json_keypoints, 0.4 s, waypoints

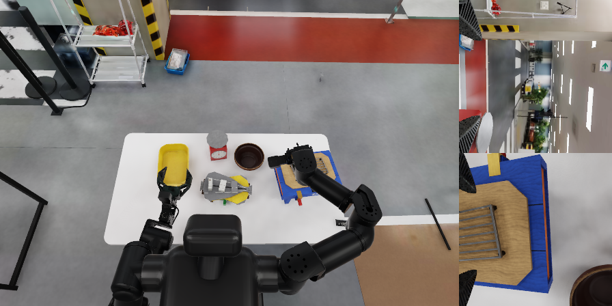R 495 -380 191, 17 -21 -96, 98 14 14, 95. L 503 186 220, 99 -10 7, -10 -99 1, 95. Camera -88 -32 1374, 49 -2 -87, 0 -100 2
{"right": {"points": [474.0, -355.7, 306.7, 438.5, -388.5, 182.8, 550.8, -372.4, 199.4]}, "left": {"points": [383.9, 198.2, 211.3, 497.2, 129.2, 220.7, 508.8, 243.2, 219.5]}}

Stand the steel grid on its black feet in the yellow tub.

{"right": {"points": [489.6, -361.2, 305.9, 442.2, -406.0, 190.0, 553.0, -376.6, 190.0]}}
